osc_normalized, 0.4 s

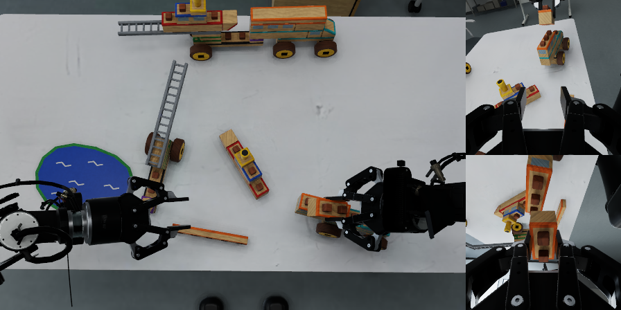R 284 -155 195, 10 64 -76, -99 10 -5, 32. L 280 108 189, 14 -90 -42, -98 -6 -20, 45. Camera 166 21 1005, 26 0 -97, -1 -100 0

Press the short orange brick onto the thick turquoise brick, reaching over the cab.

[-0.020, -0.249, -0.010, -0.254, 0.081, -0.099, 0.99, -0.037, 0.334, -0.044, 0.132, 0.041, 0.147, -0.05]
